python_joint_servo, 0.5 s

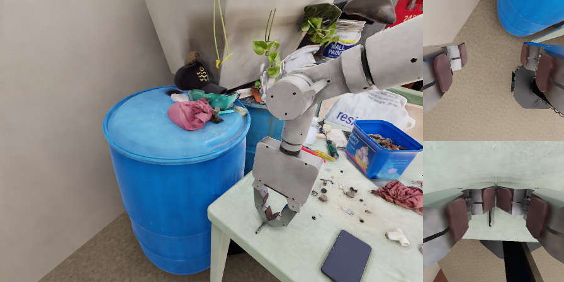R joints 37 91 130 83 142 -56 -89, 446 -184 7, 1 1 -100, -68 -73 -1, 13. L joints -80 22 18 -103 55 -124 136, 267 511 272, 30 -2 -96, 0 -100 2, 102. Torso joints 24. Base. Camera 56 -1 578, 83 0 -56, 0 -100 0
right.servo_j([0.637, 1.590, 2.275, 1.450, 2.483, -0.982, -1.549])
right.gripper.move(0.013)
left.servo_j([-1.404, 0.380, 0.310, -1.791, 0.951, -2.156, 2.367])
left.gripper.move(0.102)
torso.move(0.024)
base.move(0.000, 0.000, 0.000)

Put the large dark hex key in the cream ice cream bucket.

right.servo_j([0.649, 1.607, 2.279, 1.465, 2.486, -0.968, -1.526])
right.gripper.move(0.012)
